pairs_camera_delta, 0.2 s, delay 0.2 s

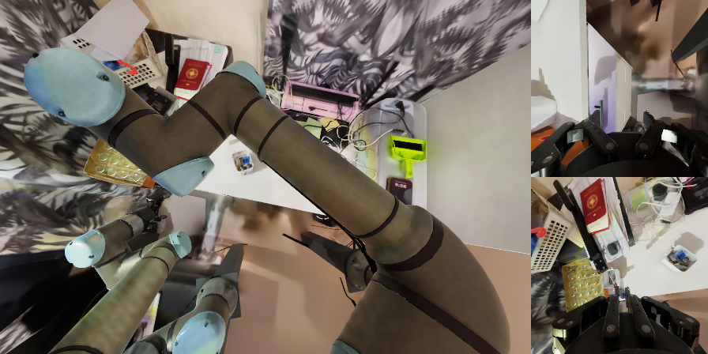R -285 -106 465, -27 -4 96, 84 48 25, 14. L -434 126 683, 1 -17 98, -22 96 17, 87. Camera 720, 7 -20 -98

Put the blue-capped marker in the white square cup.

R: position x=-53 y=-14 z=+65 rotation rx=+13.4 ry=-4.5 rz=-13.5 grip=-14 | L: position x=+0 y=+0 z=+0 grip=-1
